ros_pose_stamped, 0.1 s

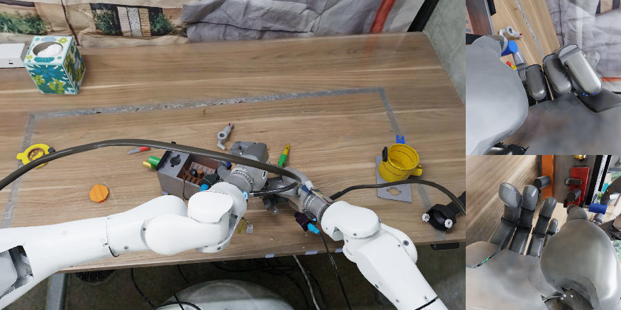R 470 -84 88, 51 86 8, 64 -32 -70, 25, tips -73 145 234, -74 181 231, -92 134 186, -105 129 163, -107 127 139. L 494 -30 133, 77 52 -36, 56 -83 2, 11, tips -67 151 216, -67 175 217, -36 153 135, -15 153 131, 1 157 123. Camera 23 -17 876, 55 -3 -84, -5 -100 0
right_pose: {position: {x: 0.4700, y: -0.0837, z: 0.0881}, orientation: {x: -0.673, y: -0.086, z: -0.453, w: 0.578}}
right_gripper: {position: 0.0249}
right_thumb: {thumb_x: -0.0731, thumb_y: 0.1455, thumb_z: 0.2341}
right_index: {index_x: -0.0741, index_y: 0.1806, index_z: 0.2313}
right_middle: {middle_x: -0.0918, middle_y: 0.1339, middle_z: 0.1858}
right_ring: {ring_x: -0.1051, ring_y: 0.1293, ring_z: 0.1625}
right_little: {little_x: -0.1073, little_y: 0.1273, little_z: 0.1389}
left_pose: {position: {x: 0.4942, y: -0.0304, z: 0.1334}, orientation: {x: -0.787, y: -0.249, z: -0.542, w: 0.158}}
left_gripper: {position: 0.0110}
left_thumb: {thumb_x: -0.0671, thumb_y: 0.1507, thumb_z: 0.2161}
left_index: {index_x: -0.0672, index_y: 0.1746, index_z: 0.2175}
left_middle: {middle_x: -0.0356, middle_y: 0.1530, middle_z: 0.1350}
left_ring: {ring_x: -0.0151, ring_y: 0.1535, ring_z: 0.1307}
left_little: {little_x: 0.0012, little_y: 0.1573, little_z: 0.1231}

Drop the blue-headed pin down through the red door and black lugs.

right_pose: {position: {x: 0.4698, y: -0.0840, z: 0.0882}, orientation: {x: -0.673, y: -0.086, z: -0.453, w: 0.578}}
right_gripper: {position: 0.0274}
right_thumb: {thumb_x: -0.0732, thumb_y: 0.1460, thumb_z: 0.2339}
right_index: {index_x: -0.0741, index_y: 0.1805, index_z: 0.2312}
right_ring: {ring_x: -0.1050, ring_y: 0.1293, ring_z: 0.1624}
left_pose: {position: {x: 0.4941, y: -0.0304, z: 0.1271}, orientation: {x: -0.787, y: -0.248, z: -0.542, w: 0.158}}
left_gripper: {position: 0.0000}
left_thumb: {thumb_x: -0.0672, thumb_y: 0.1503, thumb_z: 0.2163}
left_index: {index_x: -0.0671, index_y: 0.1741, index_z: 0.2173}
left_middle: {middle_x: -0.0356, middle_y: 0.1531, middle_z: 0.1349}
left_little: {little_x: 0.0012, little_y: 0.1572, little_z: 0.1232}
